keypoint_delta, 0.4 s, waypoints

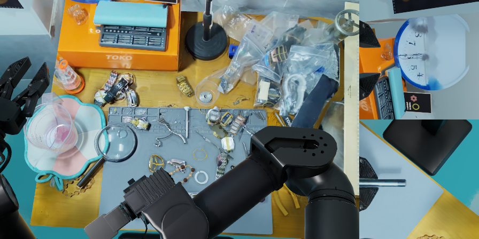R -92 906 57, -14 99 1, -59 -10 80, 12. L -320 748 342, 30 28 91, 95 0 -32, 37. Camera 987, 0 96 28, 100 0 0

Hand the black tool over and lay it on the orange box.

R544450541479492572484485541 L560526463545476470565504484
